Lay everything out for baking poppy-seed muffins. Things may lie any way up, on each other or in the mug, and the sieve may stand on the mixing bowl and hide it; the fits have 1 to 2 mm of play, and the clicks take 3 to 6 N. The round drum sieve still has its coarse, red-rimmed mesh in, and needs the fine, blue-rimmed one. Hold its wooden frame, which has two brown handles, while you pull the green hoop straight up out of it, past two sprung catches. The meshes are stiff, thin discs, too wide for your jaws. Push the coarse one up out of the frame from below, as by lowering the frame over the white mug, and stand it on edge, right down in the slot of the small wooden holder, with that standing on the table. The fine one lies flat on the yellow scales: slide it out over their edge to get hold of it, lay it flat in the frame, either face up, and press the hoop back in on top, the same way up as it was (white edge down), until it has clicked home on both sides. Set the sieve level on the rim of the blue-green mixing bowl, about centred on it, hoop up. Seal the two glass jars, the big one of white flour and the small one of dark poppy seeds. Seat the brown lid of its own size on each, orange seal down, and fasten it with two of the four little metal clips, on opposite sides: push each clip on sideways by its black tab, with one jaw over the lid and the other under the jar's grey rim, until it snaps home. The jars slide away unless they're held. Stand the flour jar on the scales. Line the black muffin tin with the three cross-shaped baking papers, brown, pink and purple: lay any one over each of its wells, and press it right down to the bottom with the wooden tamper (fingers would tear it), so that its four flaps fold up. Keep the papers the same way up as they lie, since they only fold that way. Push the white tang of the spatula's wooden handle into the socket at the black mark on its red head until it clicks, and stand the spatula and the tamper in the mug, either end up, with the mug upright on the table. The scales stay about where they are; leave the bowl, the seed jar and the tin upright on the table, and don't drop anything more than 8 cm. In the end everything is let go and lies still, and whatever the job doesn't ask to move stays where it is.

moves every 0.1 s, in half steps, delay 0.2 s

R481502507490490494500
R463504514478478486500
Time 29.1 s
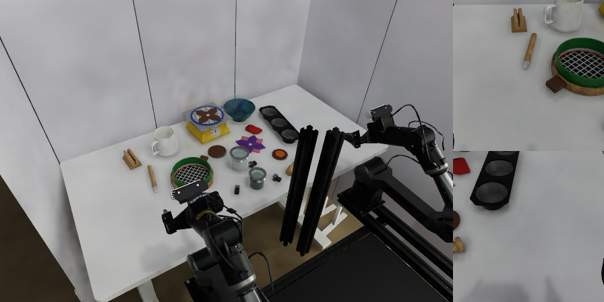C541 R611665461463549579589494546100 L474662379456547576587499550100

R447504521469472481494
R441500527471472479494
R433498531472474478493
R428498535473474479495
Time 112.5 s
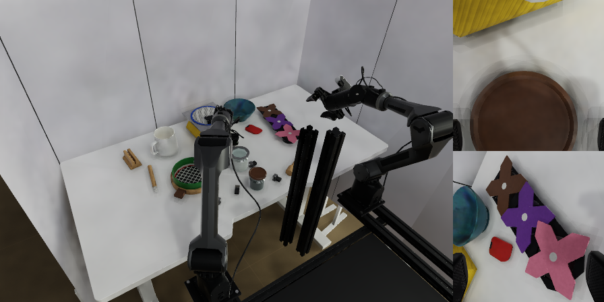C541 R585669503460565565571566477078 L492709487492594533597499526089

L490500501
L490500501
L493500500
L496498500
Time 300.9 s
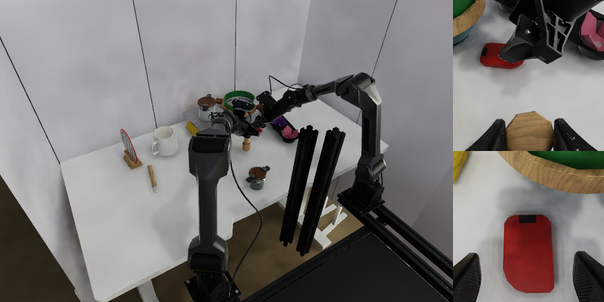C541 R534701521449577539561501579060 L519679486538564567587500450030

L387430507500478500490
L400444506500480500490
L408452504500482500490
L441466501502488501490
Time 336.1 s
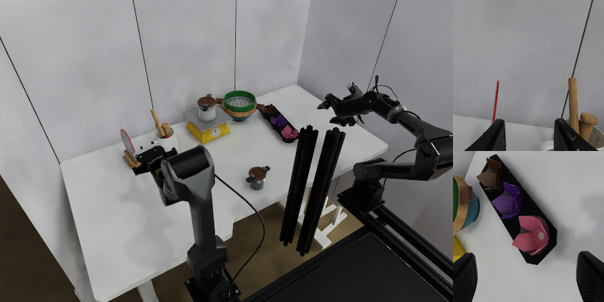C541 R592669491461565565571566477065 L436669443453496588587481546030

L490500482
L490500482498496496500
L490500482
L492502483
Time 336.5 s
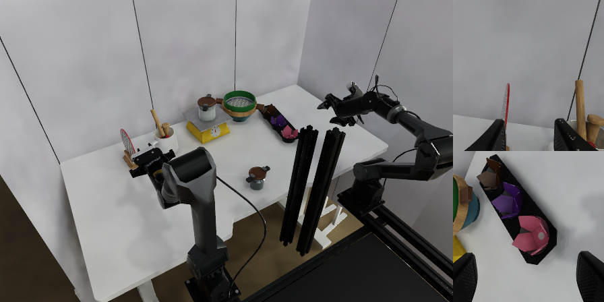C541 R592669491461565565571566477065 L435668441452496587586481547030

L493502489
L497504493
L498504496
L498504496
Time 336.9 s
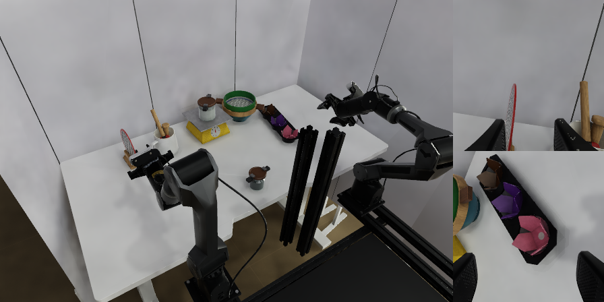C541 R592669491461565565571566477065 L434667439451497587586481548030

L497504498
L497504498
L497504498
hold
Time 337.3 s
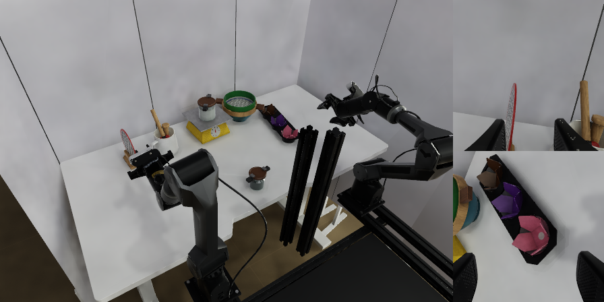C541 R592669491461565565571566477065 L434668438450497587585481548030

hold
hold
hold
hold
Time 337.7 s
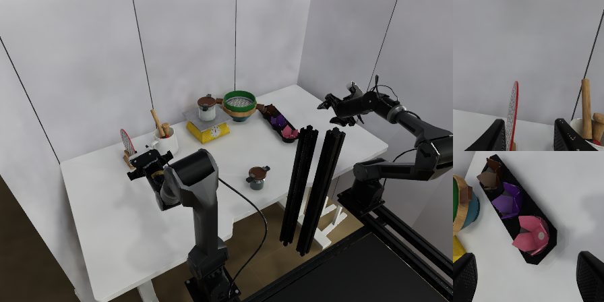C541 R592669491461565565571566477065 L433668438450498587585480548030

hold
hold
hold
hold
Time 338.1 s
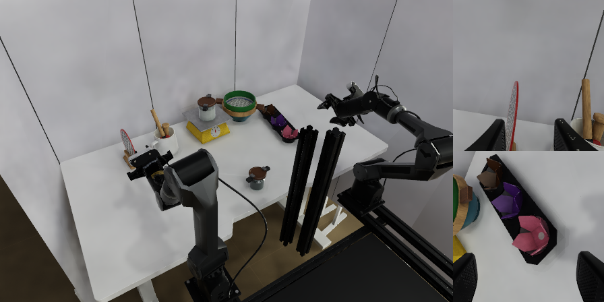C541 R592669491461565565571566477065 L433668438450498587585480548030

hold
hold
hold
hold
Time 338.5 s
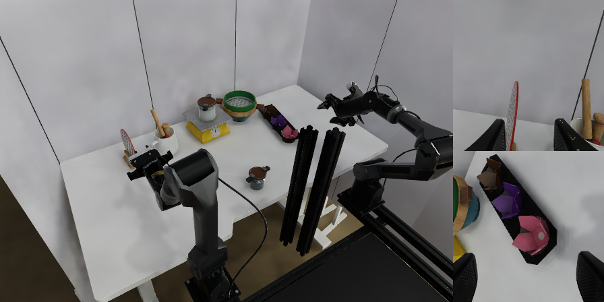C541 R592669491461565565571566477065 L433668438450498587585480548030

hold
